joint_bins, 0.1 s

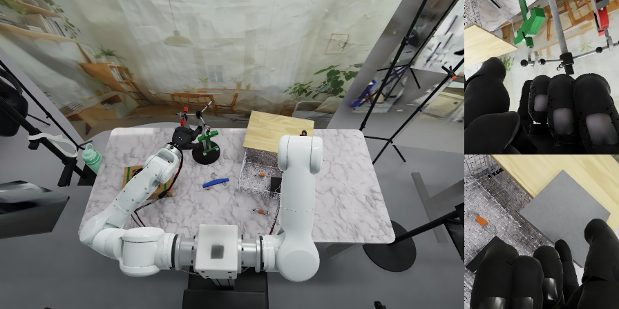R joints 44 -90 -109 -110 -131 10 3, 492 -344 241, 93 -22 -28, 27 -7 96, 29, tips 0 -124 194, 17 -152 190, 11 -119 113, 15 -111 103, 21 -115 96. L joints 67 -38 -65 -127 47 13 -27, 495 122 383, 37 -46 -81, 90 -4 44, 37, tips -33 134 201, -25 169 202, -11 118 119, -7 115 105, 2 117 92. Camera -141 -50 1289, 52 2 -85, 2 -100 -1

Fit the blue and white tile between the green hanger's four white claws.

126 129 130 128 134 126 128 77 128 128 128 128 128 128 128 128 128 128 128 128 128 128 128 128 128 128 128 128 128 128 109 128 128 128 128 128 128 128 128 128 128 128 128 128 128 128
